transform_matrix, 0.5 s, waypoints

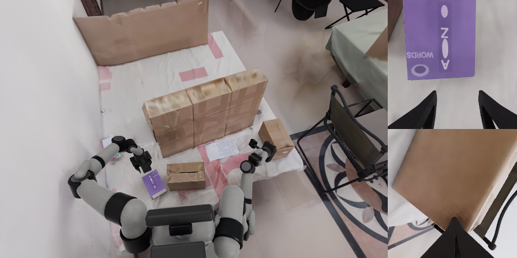R 401 -515 130, 39 -72 -58, 51 -35 79, 0. L 359 217 113, -36 -3 -93, -42 90 14, 45. Camera -116 -43 1228, 54 -3 -84, -9 -100 -2
right matrix: 0.766 0.508 0.393 0.401 0.601 -0.352 -0.717 -0.515 -0.226 0.786 -0.575 0.130; gripper: 0.000
left matrix: -0.830 -0.424 -0.363 0.359 -0.444 0.896 -0.030 0.217 0.338 0.136 -0.931 0.113; gripper: 0.045

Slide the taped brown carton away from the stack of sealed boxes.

right matrix: 0.763 0.512 0.395 0.401 0.604 -0.347 -0.717 -0.507 -0.230 0.786 -0.574 0.164
left matrix: -0.830 -0.424 -0.362 0.359 -0.444 0.896 -0.030 0.217 0.337 0.136 -0.932 0.113
